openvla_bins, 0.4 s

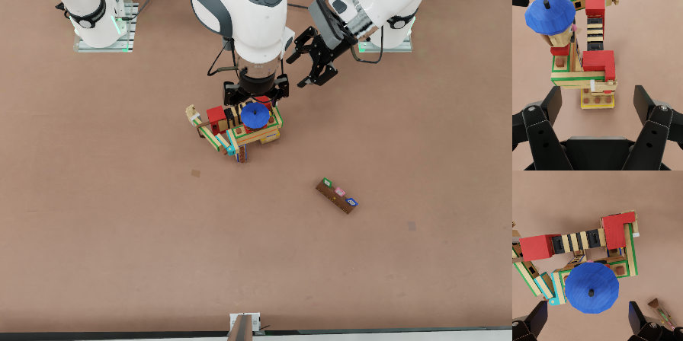R -3 -156 836, -3 32 95, 99 -15 8, 87. L 101 -256 899, -68 45 57, -33 -89 31, 76. Camera 1050, 2 -32 -95

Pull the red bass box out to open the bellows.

91 112 135 108 131 110 251 124 127 120 128 128 128 219
